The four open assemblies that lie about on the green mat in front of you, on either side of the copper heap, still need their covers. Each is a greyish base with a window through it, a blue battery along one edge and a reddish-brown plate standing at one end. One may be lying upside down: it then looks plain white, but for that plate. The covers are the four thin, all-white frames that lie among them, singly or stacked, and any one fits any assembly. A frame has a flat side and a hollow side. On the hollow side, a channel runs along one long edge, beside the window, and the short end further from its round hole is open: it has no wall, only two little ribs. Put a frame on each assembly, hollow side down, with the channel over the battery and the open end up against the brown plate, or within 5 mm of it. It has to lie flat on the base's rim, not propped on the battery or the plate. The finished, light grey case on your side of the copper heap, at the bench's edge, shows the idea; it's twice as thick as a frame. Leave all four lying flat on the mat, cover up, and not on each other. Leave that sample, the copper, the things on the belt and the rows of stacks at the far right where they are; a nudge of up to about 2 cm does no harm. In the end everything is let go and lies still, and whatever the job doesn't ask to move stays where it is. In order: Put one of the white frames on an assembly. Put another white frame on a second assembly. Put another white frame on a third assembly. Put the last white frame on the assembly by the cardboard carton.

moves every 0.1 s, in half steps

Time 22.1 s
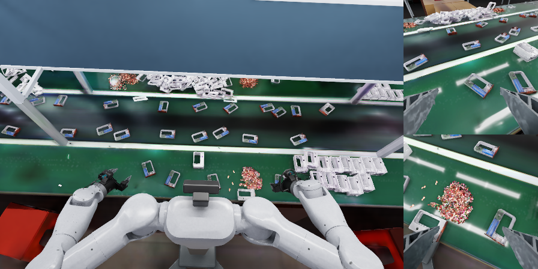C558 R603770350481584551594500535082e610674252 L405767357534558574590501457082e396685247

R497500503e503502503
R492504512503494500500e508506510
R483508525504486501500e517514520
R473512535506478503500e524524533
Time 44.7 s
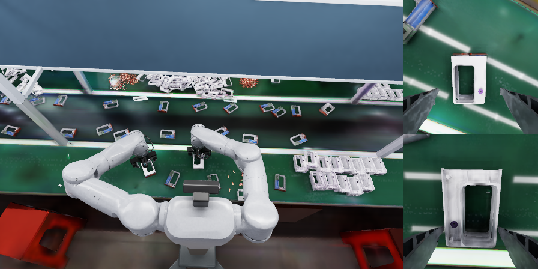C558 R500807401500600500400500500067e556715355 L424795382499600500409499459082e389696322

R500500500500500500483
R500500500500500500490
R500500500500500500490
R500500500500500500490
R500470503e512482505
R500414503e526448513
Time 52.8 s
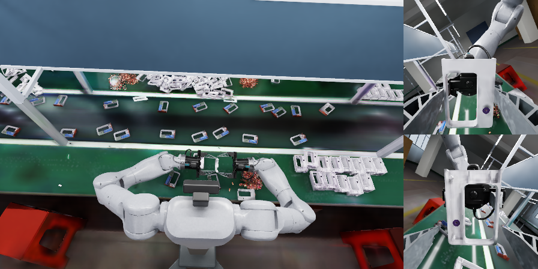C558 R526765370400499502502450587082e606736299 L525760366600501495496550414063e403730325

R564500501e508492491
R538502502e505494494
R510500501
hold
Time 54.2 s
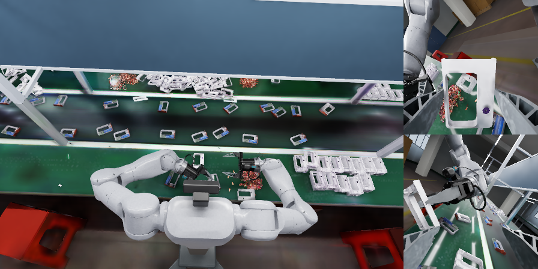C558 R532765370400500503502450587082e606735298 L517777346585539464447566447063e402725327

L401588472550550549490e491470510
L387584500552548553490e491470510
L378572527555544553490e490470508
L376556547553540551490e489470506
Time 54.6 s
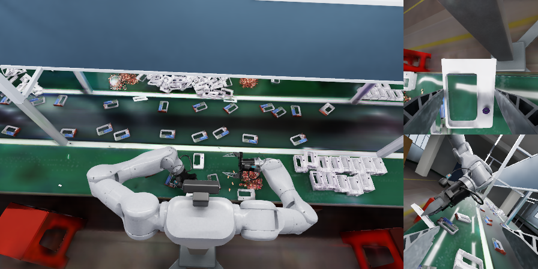C558 R532765370400500503502450587082e606735298 L490797346543584466411546501063e400719329

L380538564550534549490e490472505
L390520573546530545490e492476503
L406504574542524540490e494480503
L427494566536518532490e494482503
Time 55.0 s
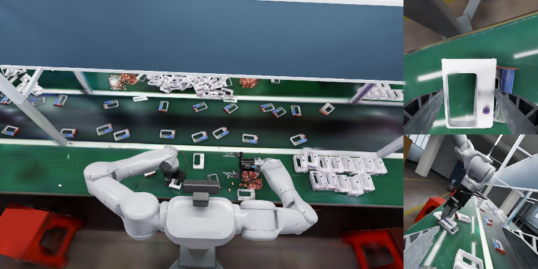C558 R532765370400500503502450587082e606735298 L468802361508599491405511529063e398714330

L447488549525512523490e494486500
L467490530515508513490e496492499
L488494513506504505490e499496499
L496498502
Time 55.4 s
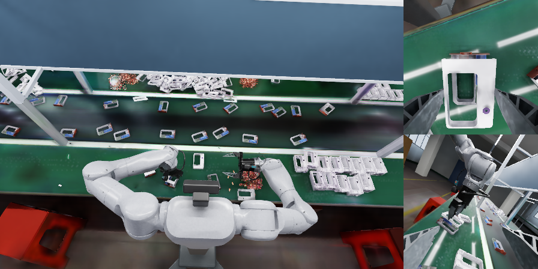C558 R532765370400500503502450587082e606735298 L462800367499600500406499534063e398713330

hold
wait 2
L500514500e503506500
L501540501e508520500
L504550496e510524501
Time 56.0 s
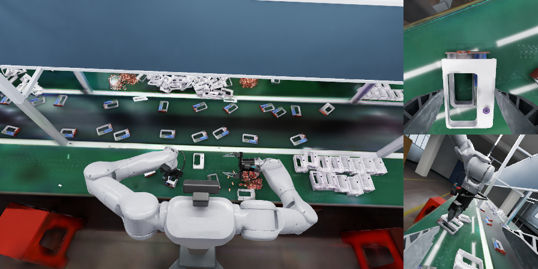C558 R532765370400500503502450587082e606735298 L462804367499600501406499535063e398715330

L504530493e506514500
L504510496
hold
hold
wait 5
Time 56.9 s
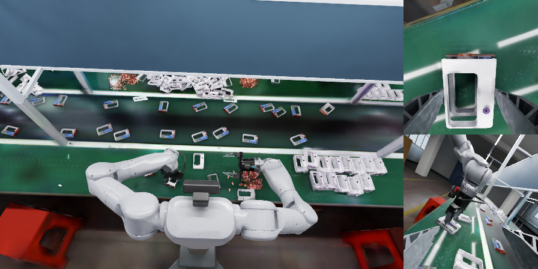C558 R532765370400500503502450587082e606735298 L462807366499600500406499534063e399716330

L500502500
L499504501
hold
hold
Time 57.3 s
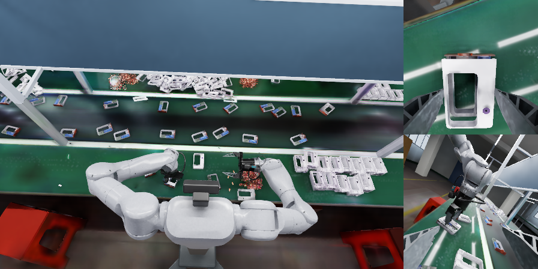C558 R532765370400500503502450587082e606735298 L462808367499600500406499534063e399716330

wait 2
L501502499
L501504499
L500506500
L499508499
L499510499
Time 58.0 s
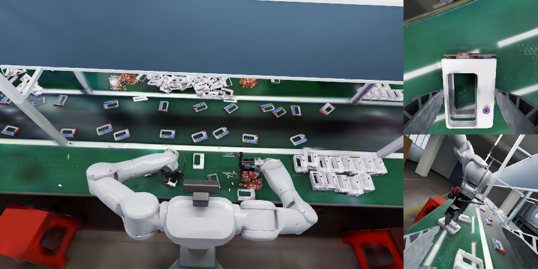C558 R532765370400500503502450587082e606735298 L462809367499600500406499534063e399717330

L500506497
Le500490506
Le500490506
hold
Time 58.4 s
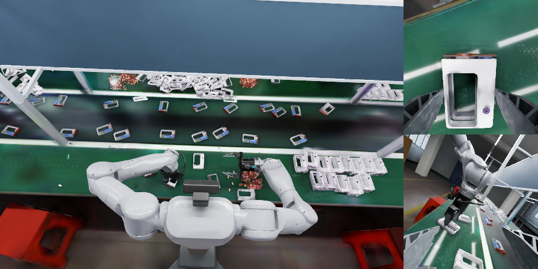C558 R532765370400500503502450587082e606735298 L462809367499600500406499534063e400716331

hold
hold
L499500499500500500521
L500500500500500500521
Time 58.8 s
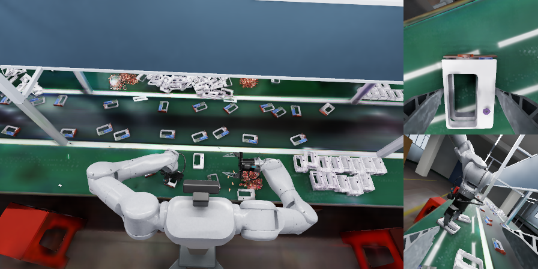C558 R532765370400500503502450587082e606735298 L462809366499600500406499534074e400716331

L499500501500500500514
hold
hold
hold
L500482503e497490500
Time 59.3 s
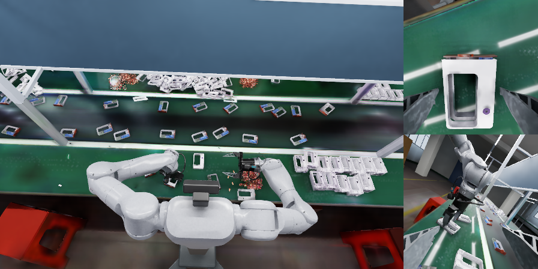C558 R532765370400500503502450587082e606735298 L463809366500600500406500534082e399715331

L500442503e489470501
L499410504e482454499
L497420506e484458497
L497460506e491478498
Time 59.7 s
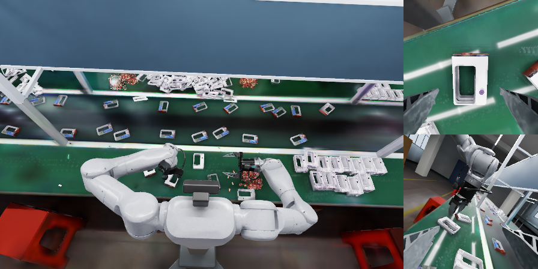C558 R532765370400500503502450587082e606735298 L463795366500600500406500534082e397709331

L497490503
hold
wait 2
L503502506e504502504
L514506521500496500500e515506519
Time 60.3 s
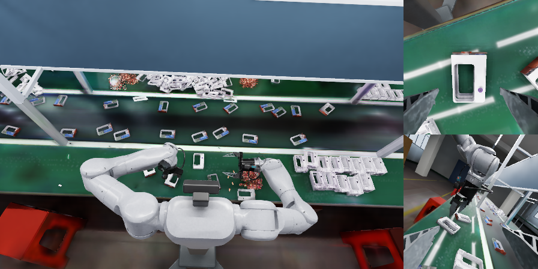C558 R532765370400500503502450587082e606735298 L463795367499600500406499534082e398709332

L530512544500490500500e534510539
L545516563500486500500e555512555
L562518575499482501500e573514566
L575516581500480503500e588512569
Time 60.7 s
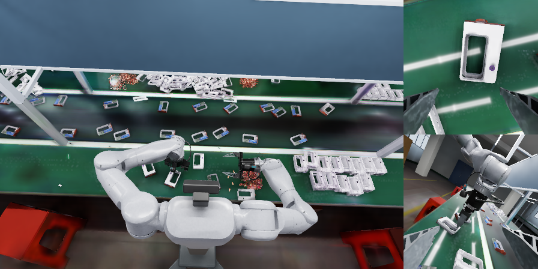C558 R532765370400500503502450587082e606735298 L472798380499600499403499523082e409711342

L586510584503480503500e598508567
L590506579503478503500e602504560
L593500571503478500500e603500550
L589494559503482500500e597498539
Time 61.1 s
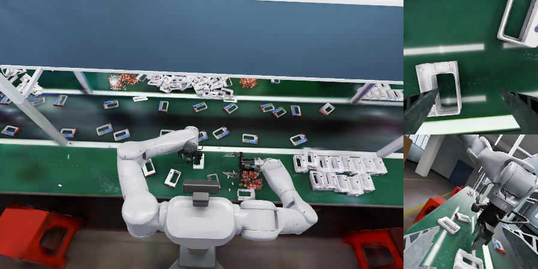C558 R532765370400500503502450587082e606735298 L489799394498600500400498507082e428712353

L579492547503484500500e588496528
L561492534503488500500e569496519
L536494519501492501500e543496509
L517498508e520498505
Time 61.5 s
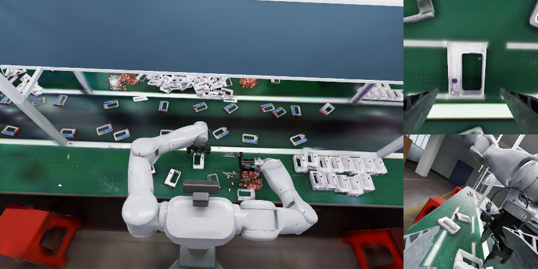C558 R532765370400500503502450587082e606735298 L500798400498600501400498500082e440711357

L506500503
hold
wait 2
L503522503501502499500e506512497
L504564504498504496500e517532494
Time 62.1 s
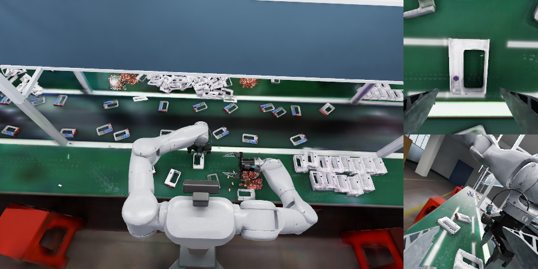C558 R532765370400500503502450587082e606735298 L500801402499600502400499500082e441712357

L503578494496506496500e521540489
L498548490e512526492
L503514494
L504502498
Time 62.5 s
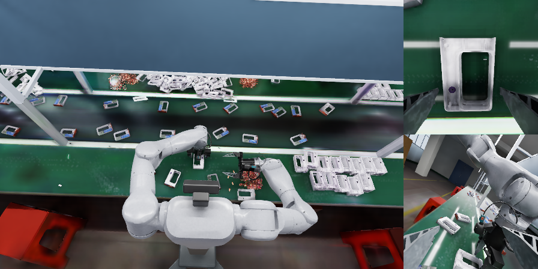C558 R532765370400500503502450587082e606735298 L500809401499600500400499502082e443716356

L504502498
hold
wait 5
L500500500500500500470
L500500500500500500470
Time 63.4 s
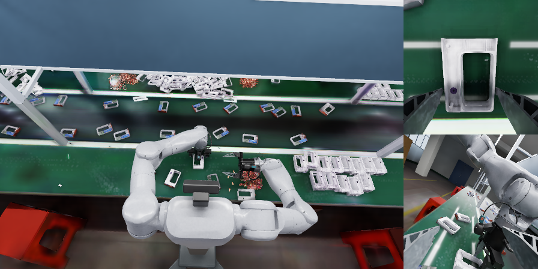C558 R532765370400500503502450587082e606735298 L501809401500600500400500502066e444717356

L500500500500500500482
L500500500500500500490
L500500500500500500490
L500500500500500500490
L500470500e492486503
L500414500e476462508
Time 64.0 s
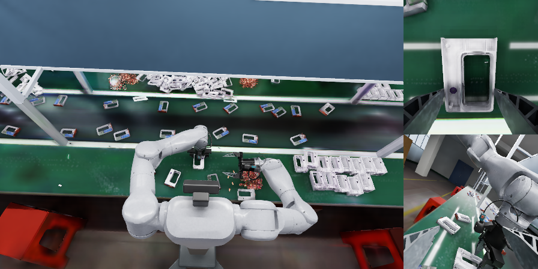C558 R532765370400500503502450587082e606735298 L501805399500600499400500503063e443715356

L499394507e472454510
L498436511e485470505
L496482504
L494500500
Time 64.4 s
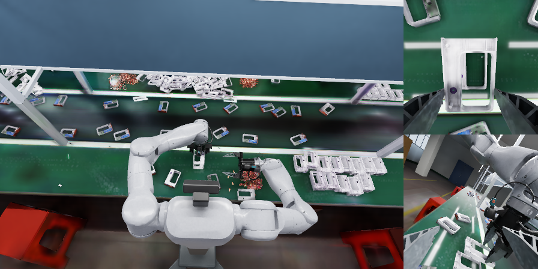C558 R532765370400500503502450587082e606735298 L501795400500600500400500503063e440710357

L496500502
L496500502
L496498502
hold
hold
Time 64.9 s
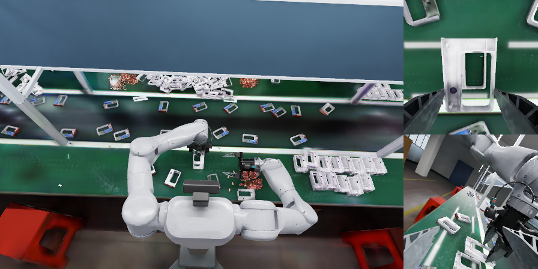C558 R532765370400500503502450587082e606735298 L501794401500600500400500502063e439710357

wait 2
L504504493496498496490e499504499
L515514468485494487490e490514493
L531522439470486470490e478530485
L546520417458480457490e465544476
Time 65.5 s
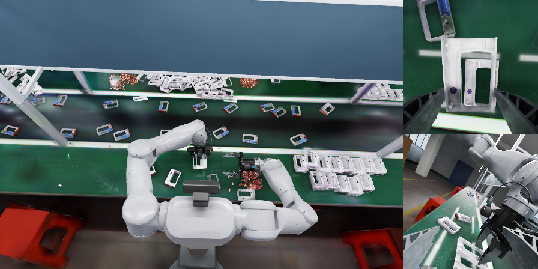C558 R532765370400500503502450587082e606735298 L506797392515598486401515494063e436714355

L555506410449474446490e456554468
L560486414445468436490e450558460
L552464434444460433490e444558452
L538442464446452432490e441556443
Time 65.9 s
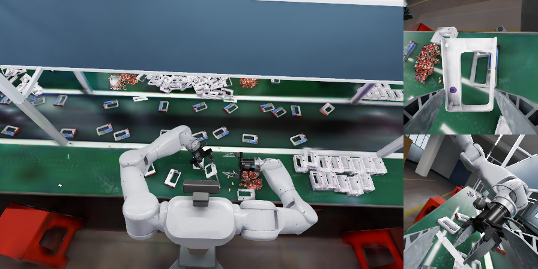C558 R532765370400500503502450587082e606735298 L517793377556574463418545465063e428723349

L521424495450448430490e440550438
L495418523456446433490e443544435
L471422544462448441490e449536437
L453432555469452451490e455526443
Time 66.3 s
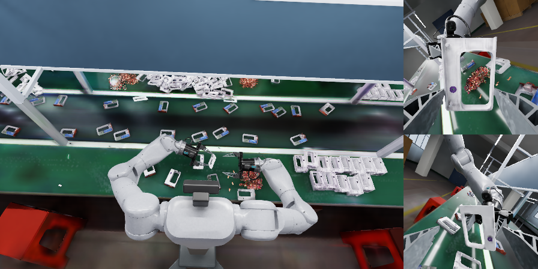C558 R532765370400500503502450587082e606735298 L519775380593525475465556425063e416732336

L445444555478458459490e462518449
L448460545484466470490e471512460
L464478527489480482490e483506477
L485492511495492493490e492502490
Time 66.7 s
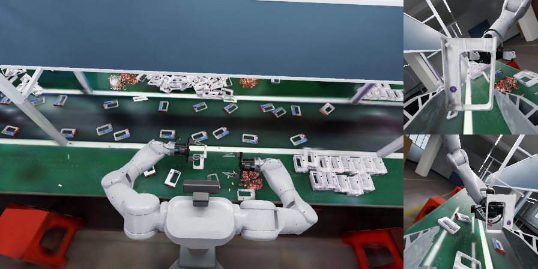C558 R532765370400500503502450587082e606735298 L509765390600501497497550413063e410734329

L496500502
hold
hold
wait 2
R491498510e496502510
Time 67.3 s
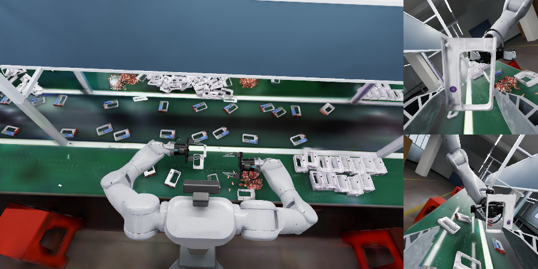C558 R532765370400500503502450587082e606736299 L509765390600501497497549413063e410734328

R466492537500500503500e486506536
R437482567e476508565
R419474583e469502582
R422470577503500500500e470496581
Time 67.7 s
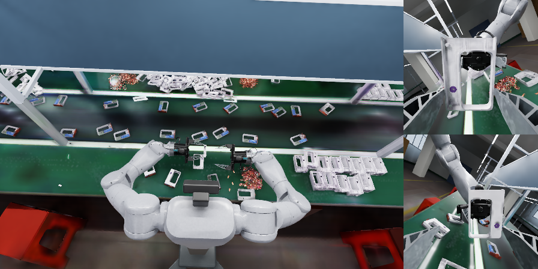C558 R522763381400499503503451587082e603736308 L509765390600500497498549413063e410734328

R444476552503500497500e479492556
R476488524e490496526
R493496507
hold
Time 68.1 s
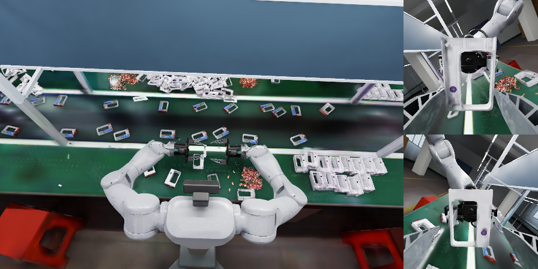C558 R515760387400500503503450586082e600736315 L509765390600500497498549413063e410734328

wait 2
R483502501e493504505
R455500499499498501500e483512509
R446498497e482514511
R466496496e489508506
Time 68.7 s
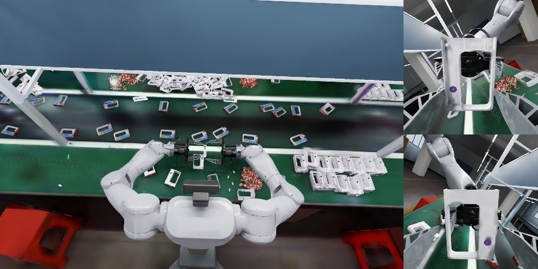C558 R508760387400500503502450587082e598737317 L509765390600500497498549413063e410734328

R490496499
hold
hold
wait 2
R499500499500500500470
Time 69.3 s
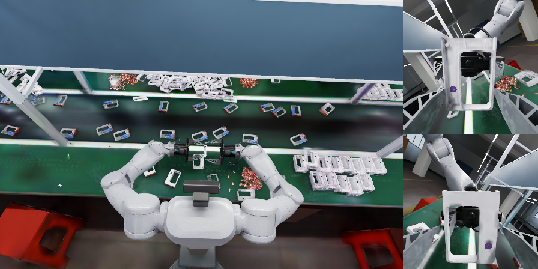C558 R507760387400499502502450587077e598737317 L509765390600500497498549413063e410734328

R499500499500500500470
R500500500500500500482
R500500500500500500490
R500500500500500500490
R500500500500500500490
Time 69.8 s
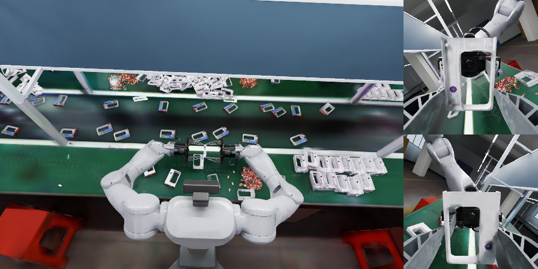C558 R507760387400499502502450587063e598737317 L509765390600500498498549413063e410734328

L500500500500500500521
L500500500500500500521
L500500500500500500514
hold
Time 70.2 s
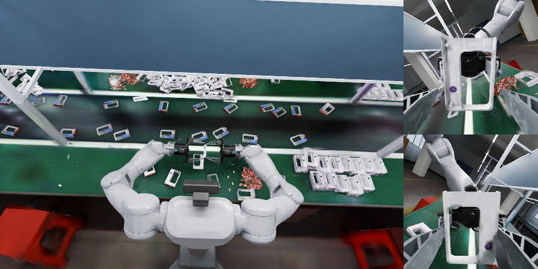C558 R507760387400499502502450587063e598737317 L509765390600500498498549413082e410734328

hold
hold
L466504507497494506500e482494487
L395512518490482523500e443476453
L337514522485474538500e414456428
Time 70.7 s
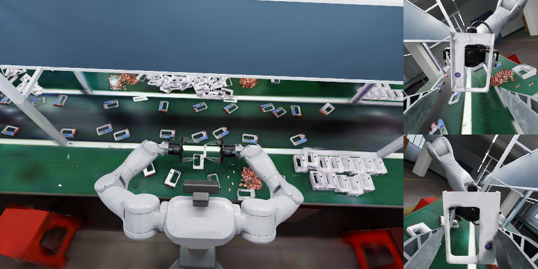C558 R507760387400499502502450587063e598737317 L496767392599511505499544410082e404732323

L358504514489478530500e430454437
L434498502496490513500e467476470
L486500495
hold
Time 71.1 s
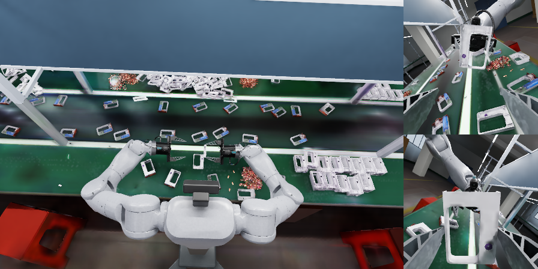C558 R507760387400499502502450587063e598737317 L483767393597521511501542409082e396727316

hold
hold
R494504495500498497490e501498501
R482512478504490490490e499496507
R465524455509478481490e498492514
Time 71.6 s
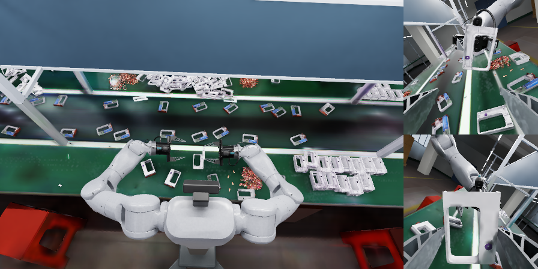C558 R505762384400505497495449586063e597737318 L483767393597521511501542409082e396727316

R455536437514468472490e497486524
R452548422519460464490e496480531
R460556413523454456490e495476536
R476566411529450450490e495472538
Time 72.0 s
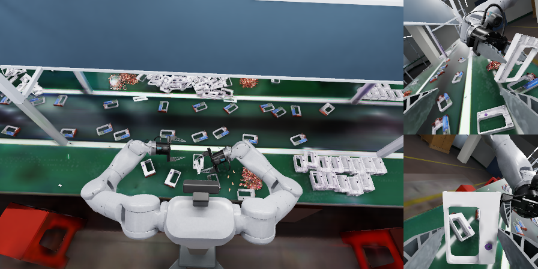C558 R497775367411535472456445571063e597733324 L483767393597521511501542409082e396727316

R493572415536448449490e495466541
R516574428540448447490e495462541
R537572447544450445490e495458541
R552566466546452447490e495456538
